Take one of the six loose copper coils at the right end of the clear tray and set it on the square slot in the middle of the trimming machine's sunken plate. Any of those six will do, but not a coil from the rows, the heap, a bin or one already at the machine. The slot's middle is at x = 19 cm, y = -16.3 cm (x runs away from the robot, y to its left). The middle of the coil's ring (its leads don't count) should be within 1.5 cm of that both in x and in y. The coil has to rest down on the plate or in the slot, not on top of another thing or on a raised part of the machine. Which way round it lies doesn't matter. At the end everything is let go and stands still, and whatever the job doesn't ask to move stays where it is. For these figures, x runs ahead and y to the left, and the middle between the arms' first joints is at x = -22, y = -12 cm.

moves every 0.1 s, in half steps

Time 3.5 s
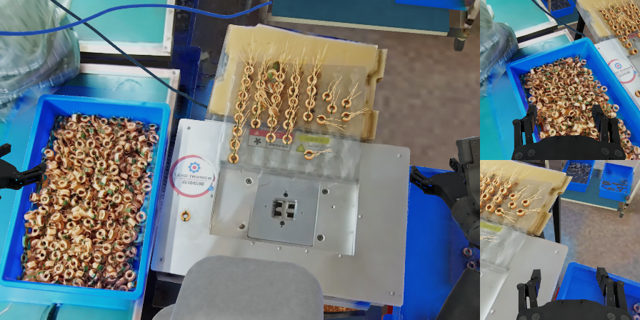C563 R592791393485557581598498520072e568787276 L402764386541559570587497451073e381745263

R483504506498488498500
R466506512496476498500
R447510520496464498490
R437514523495456495490
R433518522495454495488e584468524
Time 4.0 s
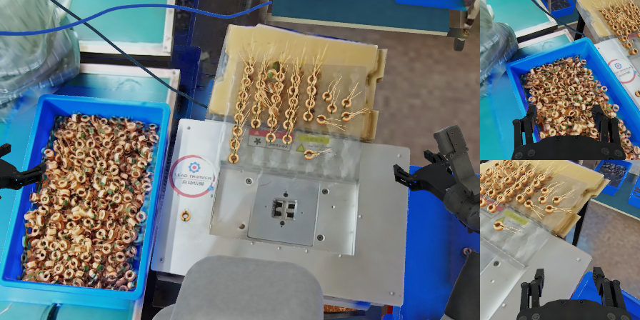C563 R582793397467559574590497543064e577785280 L402764386541559570587497451073e381745263

R435516524495454495493e587460530
R439524521493454491490
R435518523493454493493
R435518523493454495491
R437518523495454495494e544450570
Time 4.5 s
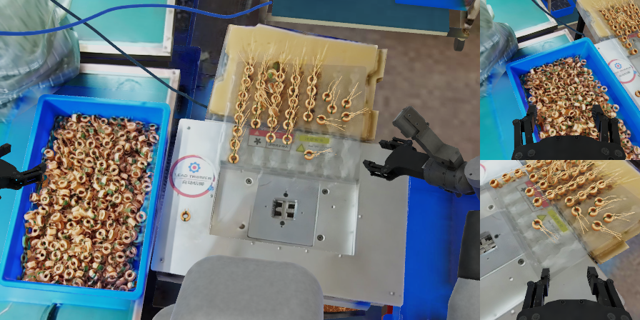C563 R563797403441564549561496579048e592775295 L402764386541559570587497451073e381745263

R437520521495454495490e538446573
R443526519493456491493
R437524519493454493490
R435522521495454495493
R446526518493458493491
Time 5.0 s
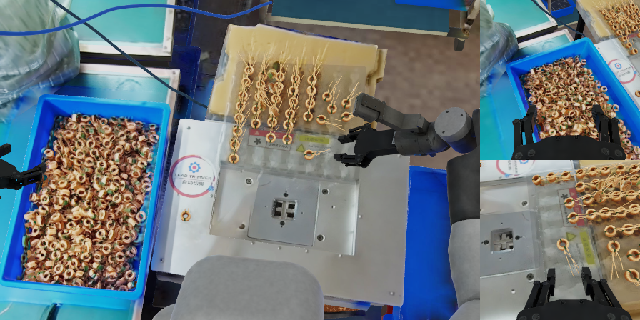C563 R546803408429568519524498597033e595761315 L402764386541559570587497451073e381745263

R450532514493462493494
R467528510497480494500
R481524504496496496500
R492512501
R496504500e506488503
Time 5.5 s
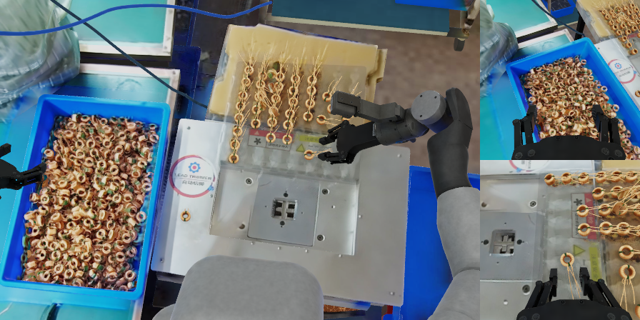C563 R539807409429570508511500599029e592753325 L402764386541559570587497451073e381745263

Re510488501
R504504498
hold
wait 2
R492508501
R482514502
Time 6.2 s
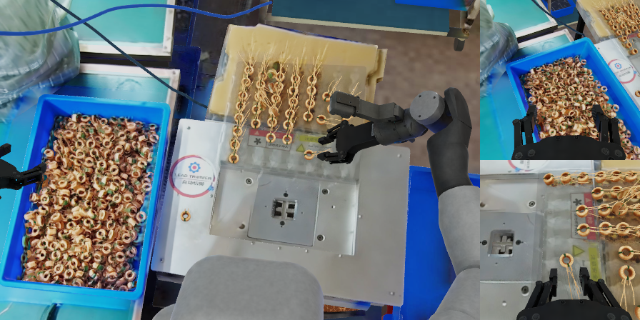C563 R538808410430571508511500599029e593752326 L402764386541559570587497451073e381745263

R470526500
R468534500e489498509
R474530499e495494507
R486522498
R490512499
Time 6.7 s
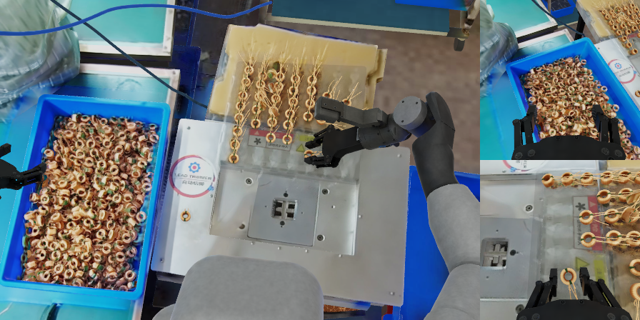C563 R532814410430571508511500599029e590752328 L402764386541559570587497451073e381745263

R494508499
R496506500500500500485
R498504498500500500485e504494500
R498504498500500500491e506492501
R502504498500500498495
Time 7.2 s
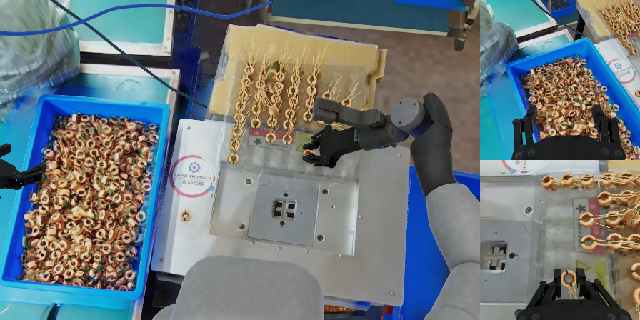C563 R531814410429570508511500599020e591751328 L402764386541559570587497451073e381745263

R502502498500500498495
R502502498500500498495
R502490498500500500505
R502478498
R502458500
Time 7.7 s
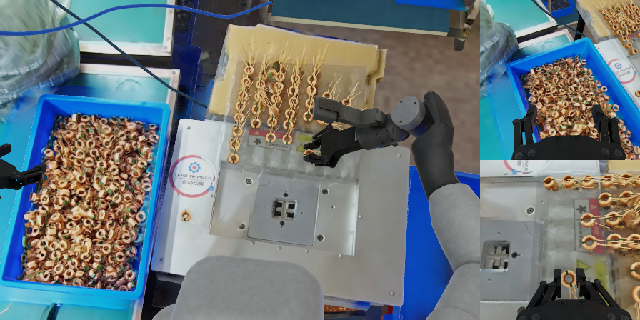C563 R532813410430571508511500599020e592751327 L402764386541559570587497451073e381745263

R500444502
R500462504
R500486502e505486505
Re504490504
R504500498
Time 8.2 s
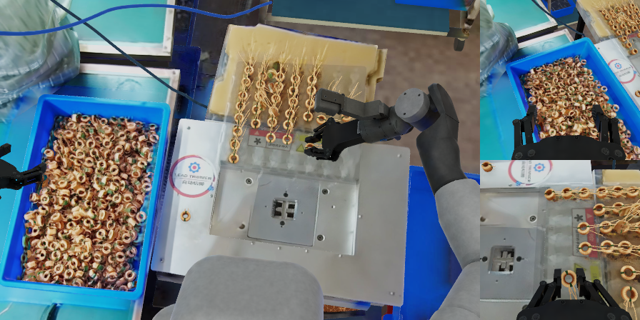C563 R531806410429570508511500599020e595748327 L402764386541559570587497451073e381745263

hold
hold
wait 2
R489500475
R476498449
R461502419
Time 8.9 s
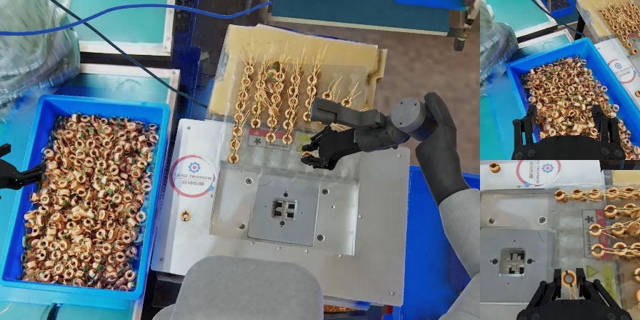C563 R529806403430571509512500599019e599749322 L402764386541559570587497451073e381745263

R453502404
R451522400
R455540406
R471550436
R484550464
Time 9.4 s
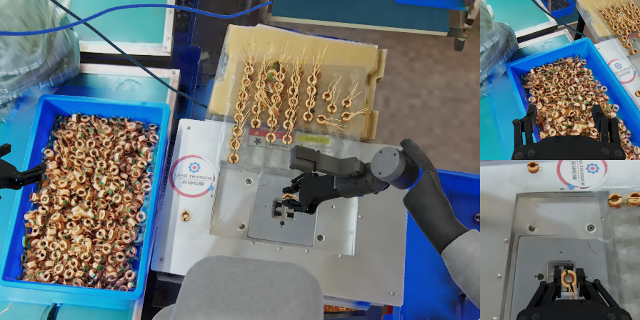C563 R519814384430570509512499599019e606755310 L402764386541559570587497451073e381745263

R494542485
R497532492
R498520498
R498514498
R496508500
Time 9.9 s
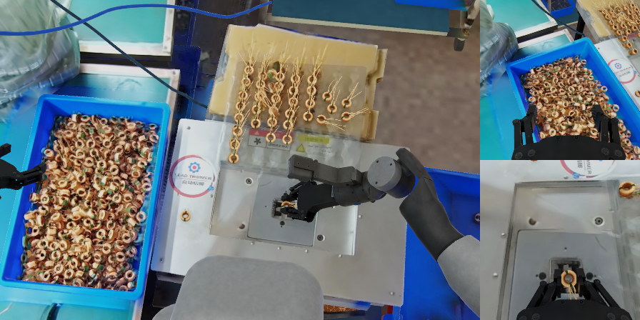C563 R519819383430570509512499599019e605756309 L402764386541559570587497451073e381745263

R498504498
hold
hold
R498502498500498500516
R498502498500498500516
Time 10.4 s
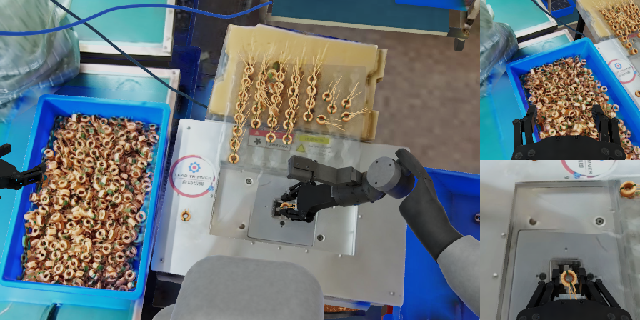C563 R519819382430570508511499599028e605757309 L402764386541559570587497451073e381745263

R498502500498500500511
hold
hold
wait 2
R504486498
R508472499
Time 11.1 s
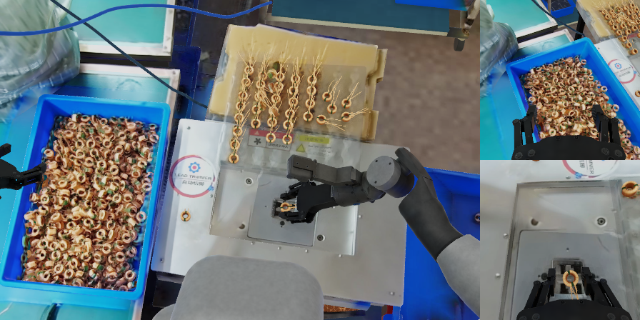C563 R519818382430571507511501599034e605756309 L402764386541559570587497451073e381745263

R526444501
R538424500
R546426501
R544438499
R528466501
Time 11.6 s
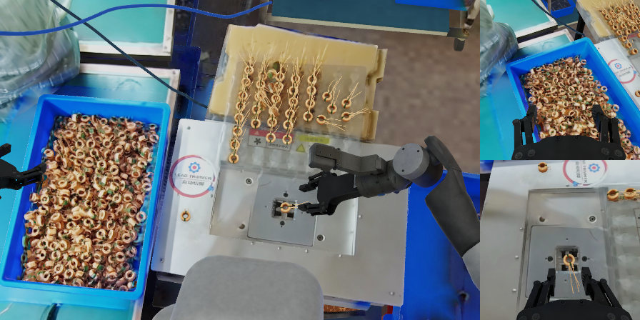C563 R527805381430571507511501599034e611750306 L402764386541559570587497451073e381745263

R509486505
R500496502
R500496502
R500496502
R500496502
R500496502
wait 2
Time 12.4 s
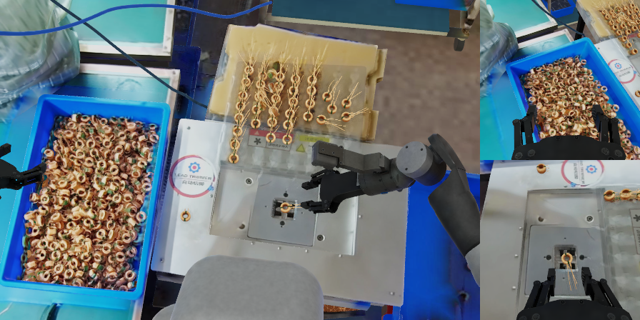C563 R529803381430571508511500599034e612749306 L402764386541559570587497451073e381745263

hold
hold
hold
hold
hold
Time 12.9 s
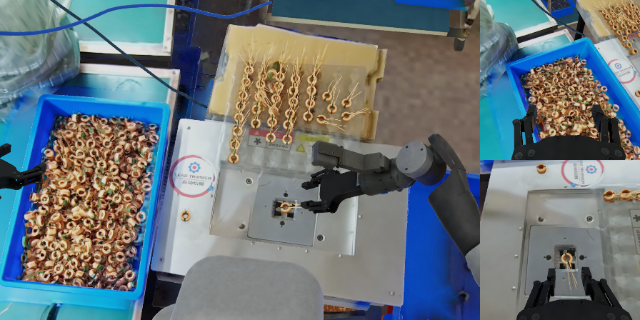C563 R529803381430571508511500599034e612749306 L402764386541559570587497451073e381745263

hold
hold
hold
hold
hold
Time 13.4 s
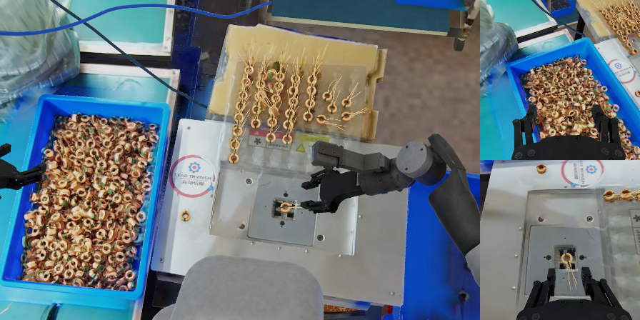C563 R529803381430571508511500599034e612749306 L402764386541559570587497451073e381745263

done
